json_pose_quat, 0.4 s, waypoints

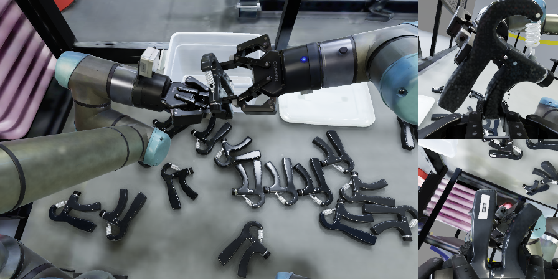R 397 5 391, 3 94 -33, -93 -10 -36, 61. L 378 4 335, -15 -97 -16, -96 11 25, 24. Camera 75 1 765, 47 5 -88, 5 -100 -2
{"right": {"position": [0.397, 0.005, 0.391], "rotation": [0.484, -0.671, 0.466, 0.315], "gripper": 0.061}, "left": {"position": [0.378, 0.004, 0.335], "rotation": [0.543, 0.566, -0.510, 0.353], "gripper": 0.024}}

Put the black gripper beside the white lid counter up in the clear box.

{"right": {"position": [0.396, -0.021, 0.408], "rotation": [0.484, -0.670, 0.466, 0.315], "gripper": 0.021}, "left": {"position": [0.379, 0.029, 0.352], "rotation": [0.546, 0.568, -0.507, 0.351], "gripper": 0.035}}
